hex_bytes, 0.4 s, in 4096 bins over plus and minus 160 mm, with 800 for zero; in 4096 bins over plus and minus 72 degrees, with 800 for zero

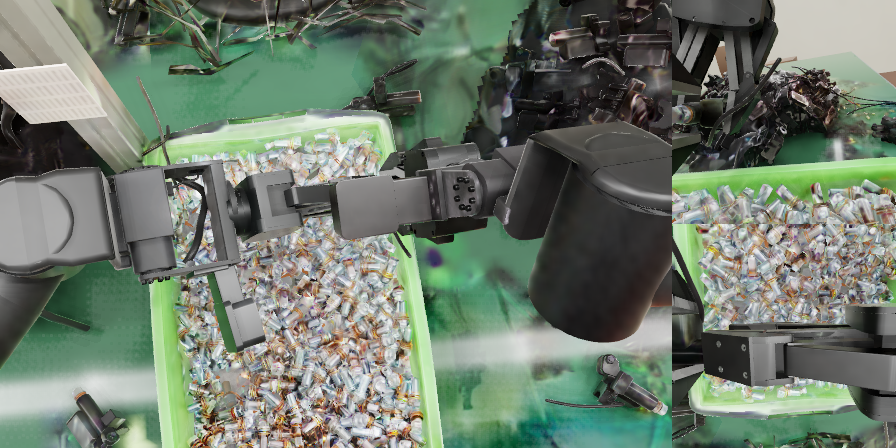R 65 678 214, -35 90 25, -14 -32 94, 38. L 22 662 208, 91 34 25, -37 93 7, 30. Camera 860, 0 97 26, 100 0 0

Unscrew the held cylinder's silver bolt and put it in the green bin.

7FC8088007FC7FF802FFF7FA8037FA8028077F5FFF
